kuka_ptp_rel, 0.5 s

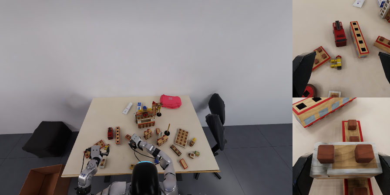R joints -68 -15 53 23 49 33 5, 354 119 46, 45 74 -50, 86 -52 1, 63. L joints 13 61 65 -33 -98 70 20, 240 299 188, 89 3 -45, 4 -100 0, 82. Camera -61 -8 1004, 70 1 -72, 2 -100 1

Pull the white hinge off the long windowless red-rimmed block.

R: PTP_REL {A1 -2.77, A2 -1.63, A3 -2.61, A4 -4.50, A5 3.43, A6 5.81, A7 -2.21}
R: GRIP(22.7)
